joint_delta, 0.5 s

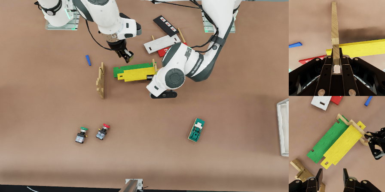R joints 47 11 -1 -108 5 125 -96, 430 -61 261, -1 12 -99, 67 74 8, 44. L joints -31 38 -4 -88 -19 107 -31, 459 101 120, -44 -9 -89, 6 -100 7, 11. Camera 891 38 1033, -34 -1 -94, -1 100 0

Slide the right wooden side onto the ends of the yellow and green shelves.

R498562499597402378286499 L523459493427476552559489
